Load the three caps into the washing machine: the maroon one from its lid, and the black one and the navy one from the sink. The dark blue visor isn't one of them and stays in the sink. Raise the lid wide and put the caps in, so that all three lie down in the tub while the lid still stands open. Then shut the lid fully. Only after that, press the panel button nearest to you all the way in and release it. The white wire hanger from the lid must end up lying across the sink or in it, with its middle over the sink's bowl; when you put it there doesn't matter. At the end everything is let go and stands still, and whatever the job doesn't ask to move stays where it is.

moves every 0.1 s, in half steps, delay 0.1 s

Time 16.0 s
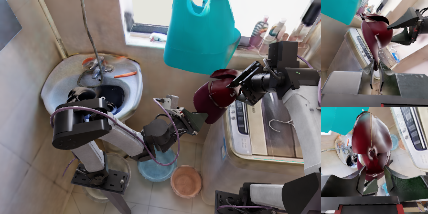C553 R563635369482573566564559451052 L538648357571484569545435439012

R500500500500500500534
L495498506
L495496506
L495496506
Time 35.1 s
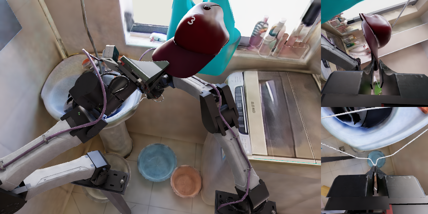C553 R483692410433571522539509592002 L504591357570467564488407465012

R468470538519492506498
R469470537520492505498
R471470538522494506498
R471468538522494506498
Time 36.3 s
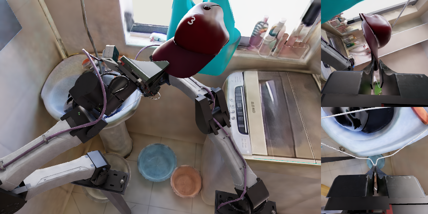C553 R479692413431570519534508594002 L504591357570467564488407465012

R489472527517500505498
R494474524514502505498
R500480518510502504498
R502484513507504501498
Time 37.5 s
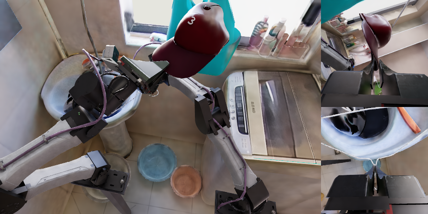C553 R477690416430567524534501594002 L504591357570467564488407465012

R500492500
hold
hold
hold
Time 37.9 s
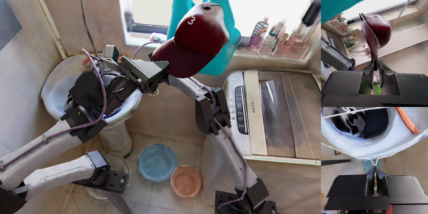C553 R477689416430567525534501594002 L504591357570467564488407465012

R490516505
R483528509
R481532512
R481556507
R487588496487500494498
R490602491485500492498
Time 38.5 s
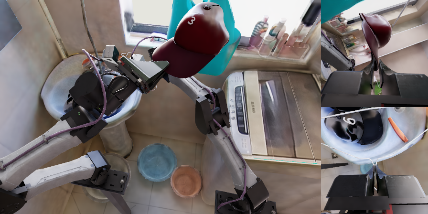C553 R475684420428563529534496594002 L504591357570467564488407465012

R491594489485500492498
R495584488487500494498
R495580488488500495498
R495582488488500495498
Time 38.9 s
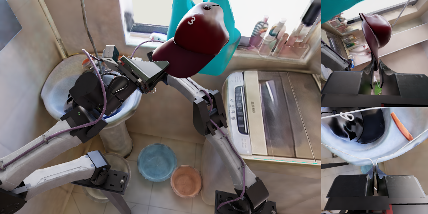C553 R474688420428564528534498594002 L504591357570467564488407465012

R495584488488500495498
R495578490488500495528
R495574490490500493528
R495574490490500493521
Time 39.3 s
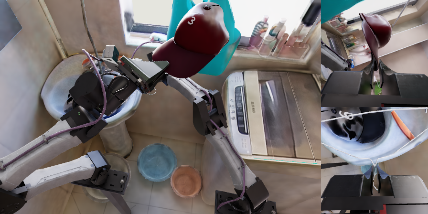C553 R474690419428564527534498594028 L504591357570467564488407465012

R495572490491500495500
R495568490491500495500
R497562492491500495500
R500550492493500496500
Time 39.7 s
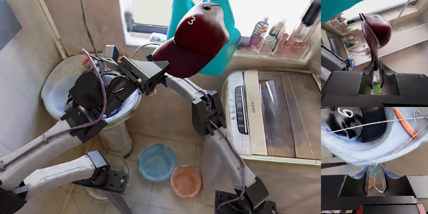C553 R474695419429566526534500594029 L504591357570467564488407465012

R501528496
hold
R500492503
R501494501
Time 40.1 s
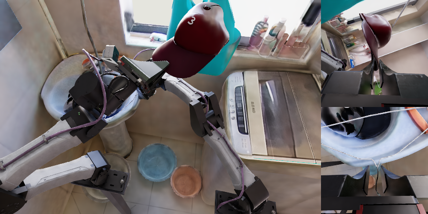C553 R474700418430567524534501594029 L504591357570467564488407465012

R500494500
R500494500
R501494501
R501494499
R500494500
R500494500
R501490501
R501490501
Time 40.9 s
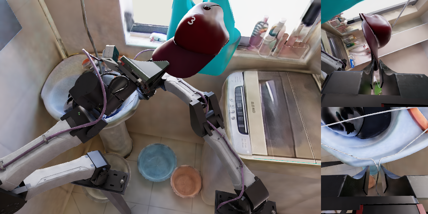C553 R474701418430567524534502594029 L504591357570467564488407465012

R500490500
R500490503
R511456499
R524422497
R544414481498506496500
R562414464497512492500
R572436462494514489500
R576456466495520488505
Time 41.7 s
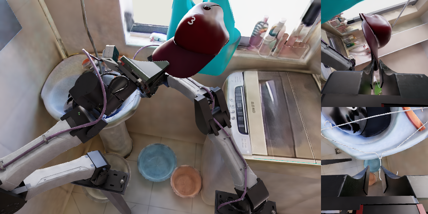C553 R480688411433570524536503593029 L504591357570467564488407465012

R578474468496524486505
R584484460495526485500
R561480480499520489500
R559470486502520491500
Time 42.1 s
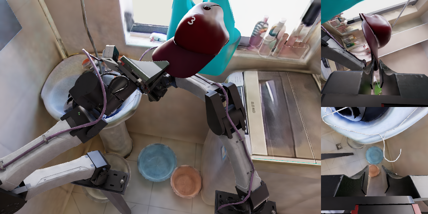C553 R491686403441576527545504589034 L504591357570467564488407465012

R566470481502522489500
R582474463498526485500
R563474478499522489500
R564474477498522487506
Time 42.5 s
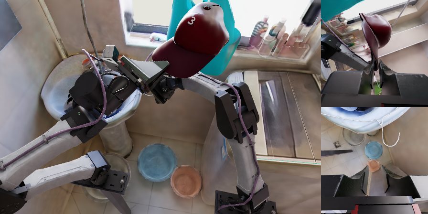C553 R499682398447579532553501585034 L504591357570467564488407465012

R572482468495524485506
R587488452492526482500
R572488462492522485500
R576486461491522483500
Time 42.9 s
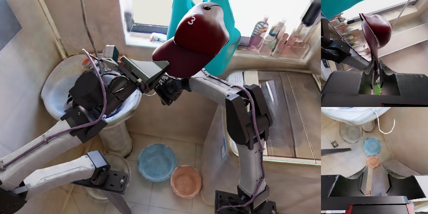C553 R507678393454581536560498580039 L504591357570467564488407465012

R581488455489524482500
R595494437485526478500
R577496451486522482500
R577492451488522481505
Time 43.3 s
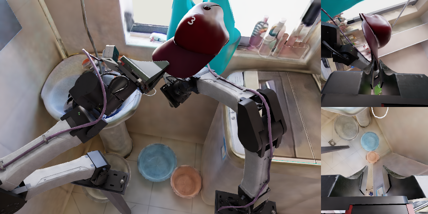C553 R516675387462584539567496574039 L504591357570467564488407465012

R584496446486524479505
R597496434483526477500
R579496448485522481500
R579496448486524479500
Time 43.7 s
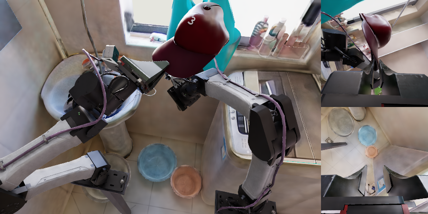C553 R525672381471587540574494567043 L504591357570467564488407465012

R585500442485526478500
R594502432482528475500
R603498431483532474506
R604498432483534474506
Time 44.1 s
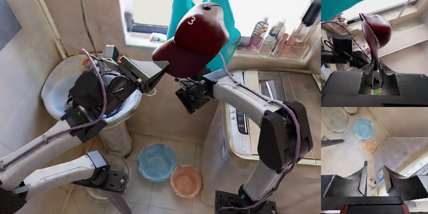C553 R535670375481589541580490559046 L504591357570467564488407465012

R596502436483532474500
R599506436482534473500
R601506433480536471500
R592508437480532474500
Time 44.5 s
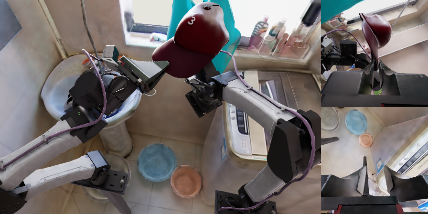C553 R546668368494592539587485546049 L504591357570467564488407465012

R596506436480534471500
R599508433481538470500
R588508439482532473500
R593508436480536471500
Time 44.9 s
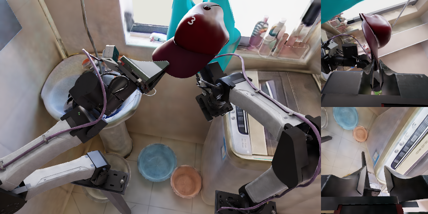C553 R556669363508593536592479533049 L504591357570467564488407465012

R597508434480540468500
R583508441482532473500
R587506436480534471500
R594504434481538470500
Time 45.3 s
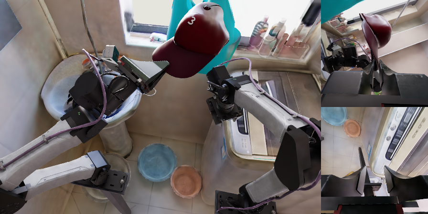C553 R566670358521593531594472519049 L504591357570467564488407465012

R582504439482532473500
R586504435480534471500
R589502432479536470500
R578502438480532474500
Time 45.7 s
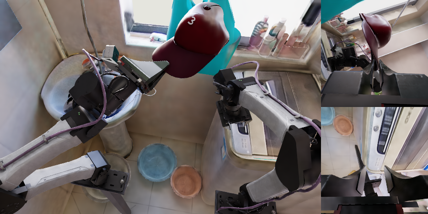C553 R576671354533591524594465504049 L504591357570467564488407465012

R578502438480530474500
R571504440480526474500
R571506440479524476500
R555502448481518480500
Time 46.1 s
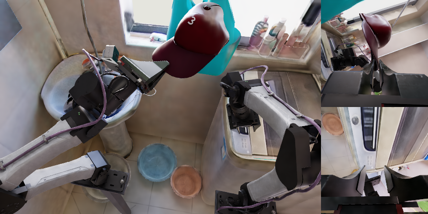C553 R584673350543589516590458491049 L504591357570467564488407465012

R547504454482510484500
R539510457482506487500
R539512460484504488500
R535510470487502488500
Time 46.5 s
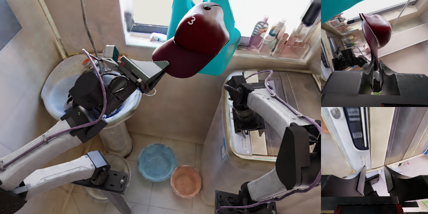C553 R588675346546588510589456488049 L504591357570467564488407465012

R533508479489500488500
R530506481491500489500
R530506481490498491500
R530506481490498491500
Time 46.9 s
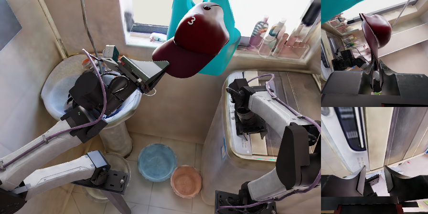C553 R591677345547588510588455487049 L504591357570467564488407465012

R526502480490498491500
R522498482490498491500
R519496482490498491500
R519494482490498491500
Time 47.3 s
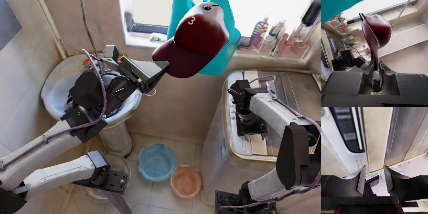C553 R592678346547588510588455486049 L504591357570467564488407465012

R519494479487498491500
R519494479487498491500
R516496479488498492500
R510498480488498495500
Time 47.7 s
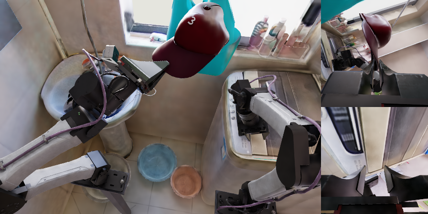C553 R593677345549587510587453487049 L504591357570467564488407465012

R506500481490498496500
R503500484491500498500
R501500490
R500500494
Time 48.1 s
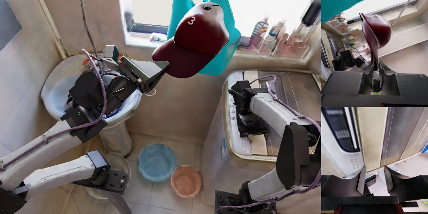C553 R594677343550586507586450489049 L504591357570467564488407465012

hold
hold
hold
hold
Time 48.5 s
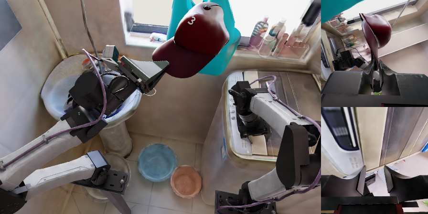C553 R594677343551586506586450490049 L504591357570467564488407465012

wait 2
R499510501
R497516500
R497520500
R497524500
R497526506
R496522510506500503500
R496522513507500501500
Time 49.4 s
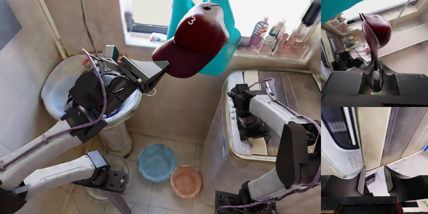C553 R594680341551586503586450492049 L504591357570467564488407465012

R497524516509500502500
R497522516507500501500
R497516516507500501500
R497512516509500502500
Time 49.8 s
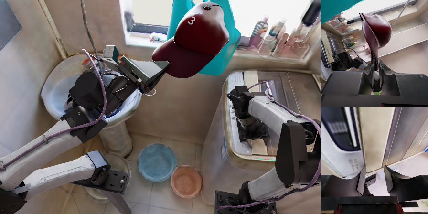C553 R594681341551586503586450492049 L504591357570467564488407465012

R495510514509500502500
R496510513507500501500
R496510513507500501500
R498508511507500501500
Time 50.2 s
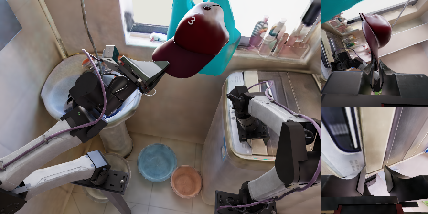C553 R594682341551586504586450491049 L504591357570467564488407465012

R496508510
R496508510
R498508509
R498508509
R496508510
R496508510
R498508509
R498508509
R496508510
R498502509
R498498509
R503496508
R507494507
R513492506506500503500
R516488506507500501500
R516488506507500501500
R519486506
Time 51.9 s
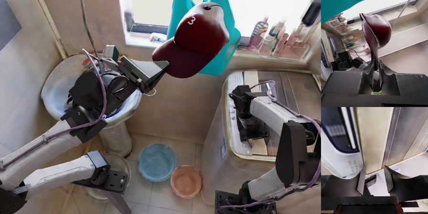C553 R595681341549587504587451490049 L504591357570467564488407465012

R519484506506498497500
R519482506504496496500
R519482506505496494500
R519482506505496494500
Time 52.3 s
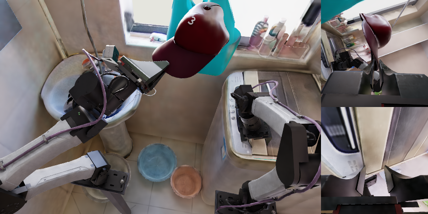C553 R595682341547588504588453490050 L504591357570467564488407465012

R517482505504498493500
R517482505504498493500
R517482505505498491500
R516482506505498491500
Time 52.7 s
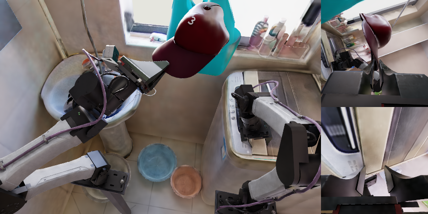C553 R595682341547588504588454490050 L504591357570467564488407465012

R516482506505498491500
R516482506502498491500
R516484506502498491500
R514486505502500491500
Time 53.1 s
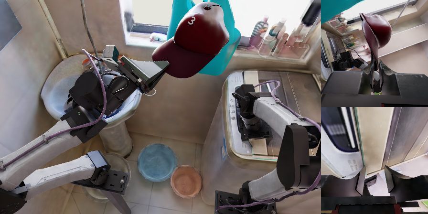C553 R595681341546589505589455490051 L504591357570467564488407465012

R514486505502500491500
R514486505502500491500
R514488505502500491500
R514488505502500491500
R514488505502500491500
R514488505502500491500
R514488505502500491500
R514488505502500491500
R514488505502500491500
R517484499502500491500
R518482495502500491500
R518480495501500490500
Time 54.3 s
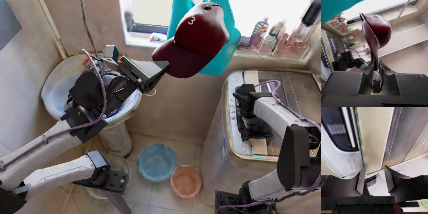C553 R595680341545589506589455490051 L504591357570467564488407465012

R518478495499502489500
R518476495497500476500
R518470495498500463500
R518464495498498452500
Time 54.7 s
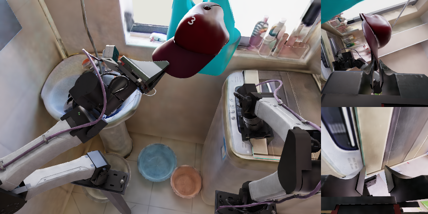C553 R595679341547588508588453491051 L504591357570467564488407465012

R517462493497500446500
R517464493497502444500
R517466493496502442500
R517466493497502441500
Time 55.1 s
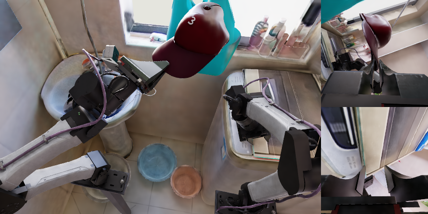C553 R594676342562578510578438493051 L504591357570467564488407465012

R515464492497502441500
R515460492496500439500
R515456492494498438500
R515454492494498438500
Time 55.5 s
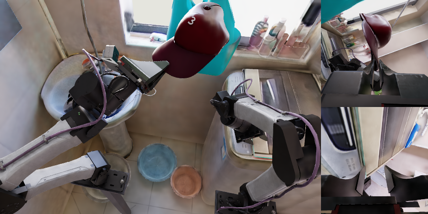C553 R593675342578562511563423493051 L504591357570467564488407465012

R514450491493496437500
R514448491491494435500
R514444491490492434500
R517424499483482453500
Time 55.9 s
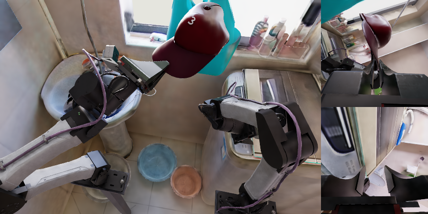C553 R592675342587548511549413491051 L504591357570467564488407465012

R519406506477474469500
R520408505476476476500
R520418505477478474500
R520438502479484470500
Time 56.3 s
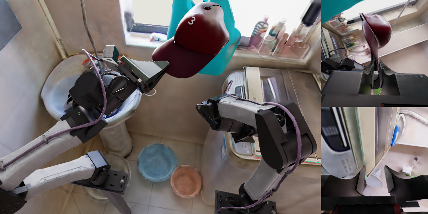C553 R592669343587547515548413495051 L504591357570467564488407465012

R520448502481486470500
R520450502481488470500
R517454499482490473500
R514462494483492477500
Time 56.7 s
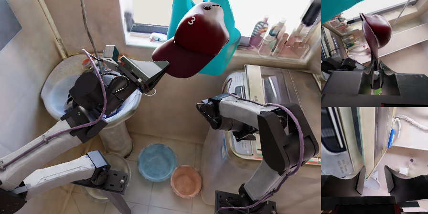C553 R593667344589543518544410497051 L504591357570467564488407465012

R514468491482494481500
R511474488482496484500
R509478487482496487500
R508484485482498490500
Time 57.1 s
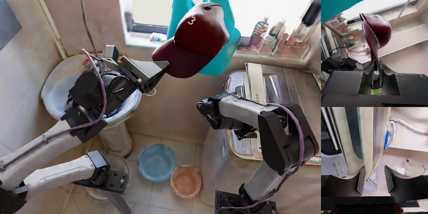C553 R594664345590538520539408498051 L504591357570467564488407465012

R506492484483500492500
R502496483484500497500
R502498483487500496500
R502498483489502498500
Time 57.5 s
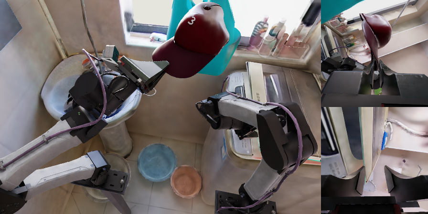C553 R594663345591536520537407500051 L504591357570467564488407465012

R503498481489502498500
R503500484489502498500
R503500481489502501500
R503500481489502501500
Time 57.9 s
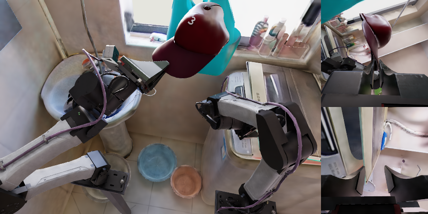C553 R594663345591536520536407500051 L504591357570467564488407465012

R505500483489502501500
R505500483489502501500
R505484483492498500500
R508466483494492503500
R512446481499486504500
R516430479502482507500
R519430479502478507494
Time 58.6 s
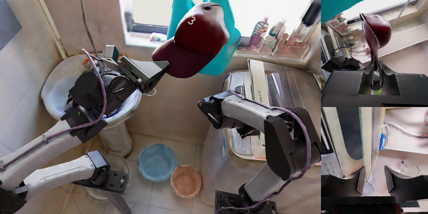C553 R595655345590535527537407498051 L504591357570467564488407465012

R522438479500478508494
R526444480502478510493
R530446484505478510500
R536446487508480512495
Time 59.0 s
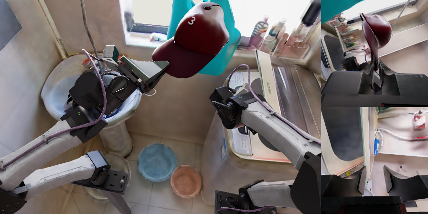C553 R599642341586535538539408497044 L504591357570467564488407465012

R533444500515478516500
R528442514522476520500
R528440523528476523500
R533434530532476524500
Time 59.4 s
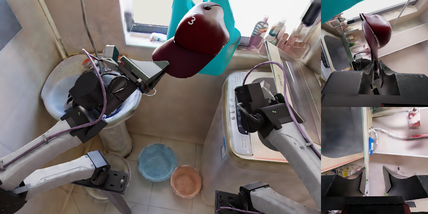C553 R608633335583537541542409497042 L504591357570467564488407465012

R534420536539476525500
R538404542549474526500
R541392548559474524500
R546386550565472521500
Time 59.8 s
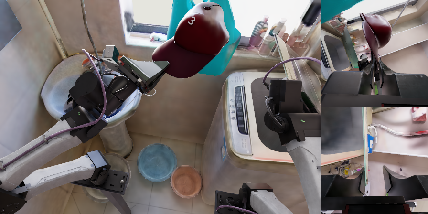C553 R617627330579546541552415494042 L504591357570467564488407465012

R551378554570472518500
R558368561574470516500
R536380573567468504500
R542376576565466500500
